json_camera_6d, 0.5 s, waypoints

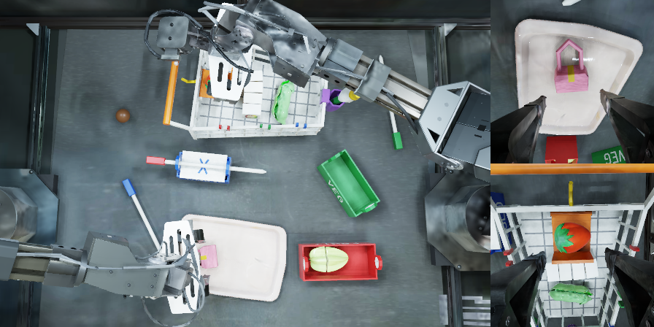R -42 -160 726, -26 10 96, 11 -98 13, 61. L -82 183 781, 17 11 98, -11 -98 13, 58. Camera 862, 1 -14 -99
{"right": {"position": [-0.042, -0.160, 0.726], "rotation": [-0.959, -0.140, -0.246, 0.109, -0.985, 0.135], "gripper": 0.061}, "left": {"position": [-0.082, 0.183, 0.781], "rotation": [-0.979, 0.130, 0.159, -0.109, -0.985, 0.135], "gripper": 0.058}}

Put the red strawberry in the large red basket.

{"right": {"position": [-0.052, -0.154, 0.762], "rotation": [-0.957, -0.168, -0.236, 0.139, -0.981, 0.133], "gripper": 0.061}, "left": {"position": [-0.082, 0.183, 0.781], "rotation": [-0.979, 0.128, 0.158, -0.107, -0.985, 0.134], "gripper": 0.058}}
